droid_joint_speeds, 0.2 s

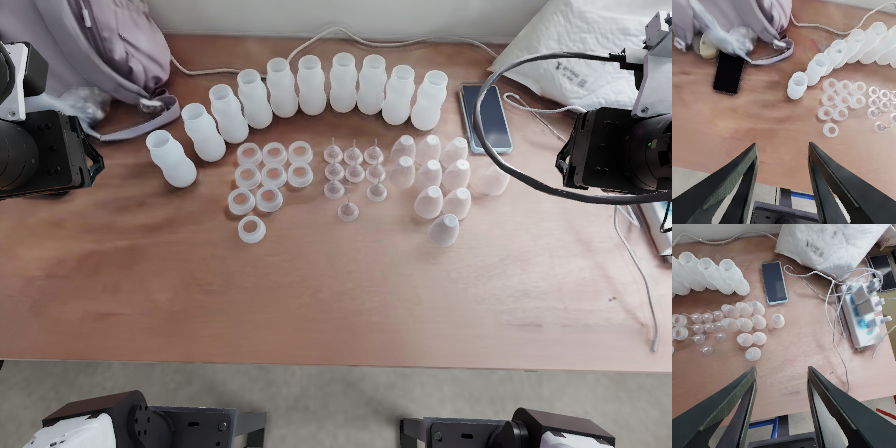R joints -7 69 73 -63 1 0, 287 -267 238, 52 -7 -85, -13 -99 1, 53. L joints 12 67 70 -63 0 0, 272 289 229, 49 11 -86, 21 -98 0, 52. Camera 50 -10 564, 43 2 -90, 4 -100 -1

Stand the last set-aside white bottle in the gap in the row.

[0.00, -0.02, -0.04, 0.01, -0.01, 0.01, 0.47, 0.00, 0.00, 0.00, 0.00, 0.00, 0.00, 0.46]
